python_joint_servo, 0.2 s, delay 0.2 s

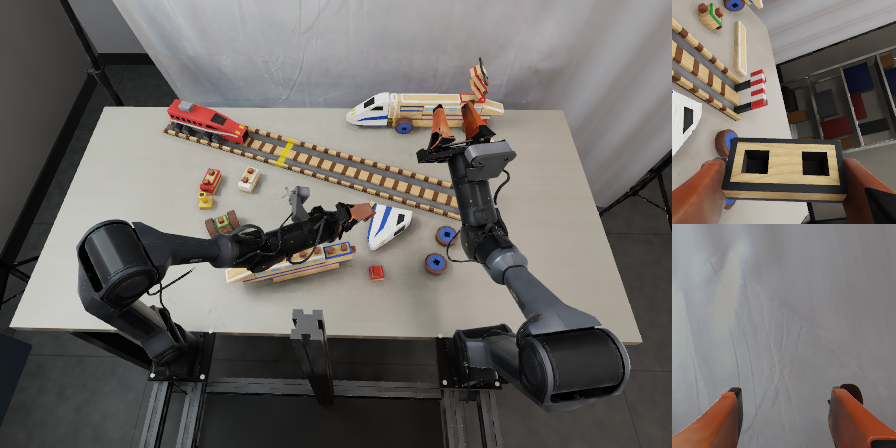R joints 2 67 -27 -4 -56 17, 332 -226 389, 90 21 39, 30 -93 -19, 51. L joints -55 93 -36 11 -42 -76, 245 -69 192, 50 -85 -19, -23 -34 91, 63. Camera -192 -49 903, 50 3 -86, 3 -100 -2
right.servo_j([0.031, 1.163, -0.465, -0.074, -0.981, 0.303])
right.gripper.move(0.051)
left.servo_j([-0.961, 1.630, -0.620, 0.186, -0.739, -1.330])
left.gripper.move(0.063)

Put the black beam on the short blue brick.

right.servo_j([0.037, 1.133, -0.429, -0.346, -0.985, 0.488])
left.servo_j([-1.023, 1.548, -0.548, 0.060, -0.788, -1.490])
left.gripper.move(0.049)
